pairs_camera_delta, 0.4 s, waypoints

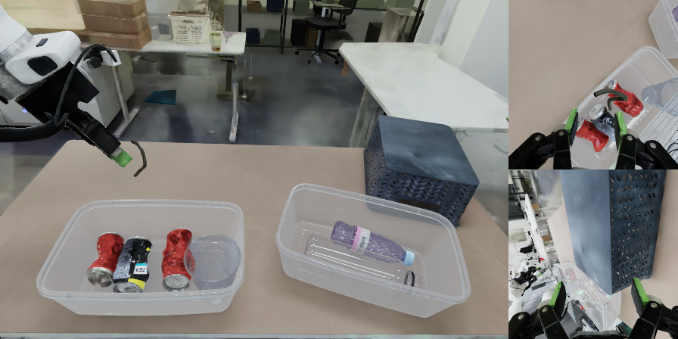R 595 -76 700, -84 30 46, 49 77 40, 82. L -245 -25 544, 43 61 66, 69 26 -68, 44. Camera 545, 4 -79 -61

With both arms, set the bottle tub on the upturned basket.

R: position x=-98 y=+77 z=-67 rotation rx=-12.8 ry=+13.1 rz=-20.7 grip=-38 | L: position x=+133 y=+48 z=+9 rotation rx=-6.5 ry=-8.1 rz=-8.6 grip=-1
